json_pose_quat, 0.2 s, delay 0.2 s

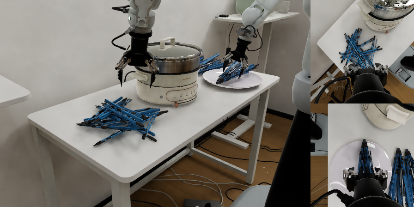R 481 -332 48, 20 11 -97, 98 -3 20, 90. L 473 358 172, 18 -6 -98, -71 -70 -9, 90. Camera -132 948 483, 61 -69 -40, -75 -66 0
{"right": {"position": [0.481, -0.332, 0.048], "rotation": [0.033, 0.711, 0.694, 0.112], "gripper": 0.090}, "left": {"position": [0.473, 0.358, 0.172], "rotation": [0.010, -0.916, 0.389, -0.094], "gripper": 0.090}}

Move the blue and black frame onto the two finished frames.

{"right": {"rotation": [0.037, 0.711, 0.694, 0.111], "gripper": 0.039}, "left": {"position": [0.477, 0.363, 0.171], "rotation": [0.009, -0.911, 0.403, -0.090]}}
